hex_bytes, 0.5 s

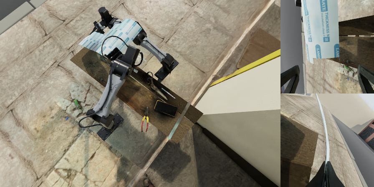R -369 977 653, -76 6 -65, -56 -59 59, 2. L -118 733 338, -37 72 59, 57 68 -47, 92. Camera 1077, 1 98 18, 100 -1 0

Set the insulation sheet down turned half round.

800800800800800800FFA8BB8DA89A92D70680D0E9
